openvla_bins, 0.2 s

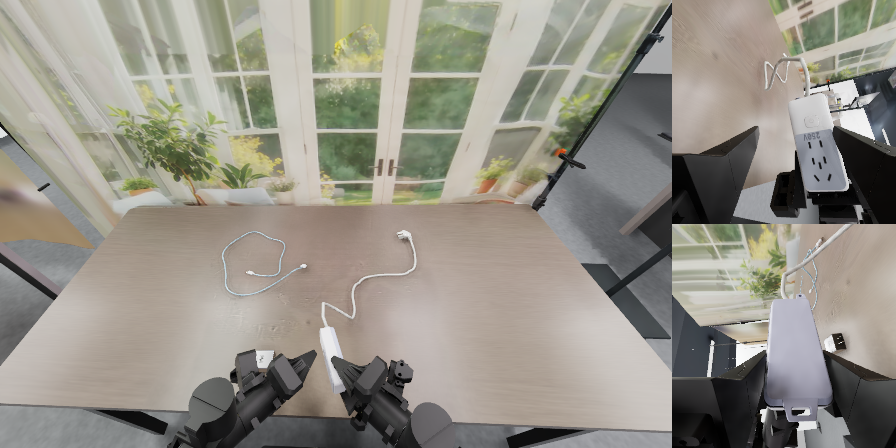R 1 275 505, -75 -41 52, 0 79 62, 47. L -61 274 525, 68 -29 67, 37 -66 -66, 72. Camera 693, 1 -72 -70

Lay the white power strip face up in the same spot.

129 128 129 126 127 129 99 131 128 127 125 135 120 215
